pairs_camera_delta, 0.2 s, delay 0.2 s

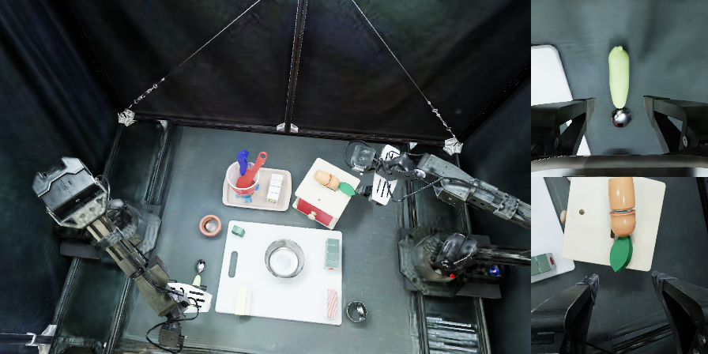R 264 13 934, -37 16 92, 35 -89 29, 52. L -207 315 955, 2 21 98, -98 -17 5, 48. Camera 1056, 1 -44 -90

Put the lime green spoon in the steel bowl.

R: rotation rx=-0.1 ry=-0.1 rz=+0.0 grip=+1 | L: position x=-4 y=+10 z=+40 rotation rx=+0.5 ry=-0.3 rz=-0.2 grip=+1
